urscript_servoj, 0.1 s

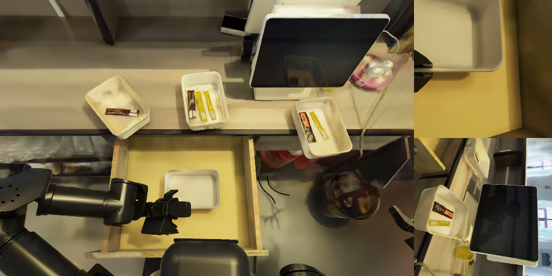R joints 26 -39 -85 -123 -27 61 88, 252 -540 210, 84 46 -28, 48 -88 0, 105. L joints 74 129 39 -143 64 25 7, 246 58 -113, 9 -58 -81, -99 1 -12, 4. Camera 151 2 867, 37 -3 -93, -1 -100 2
servoj([0.4468, -0.6784, -1.4863, -2.1401, -0.4791, 1.0696, 1.5365]) # right
rq_move(0) # right
servoj([1.2939, 2.2465, 0.6828, -2.5009, 1.1174, 0.4435, 0.1236]) # left
rq_move(245) # left

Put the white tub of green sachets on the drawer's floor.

servoj([1.3212, 2.2570, 0.6774, -2.4834, 1.1021, 0.4331, 0.1332]) # left
rq_move(255) # left
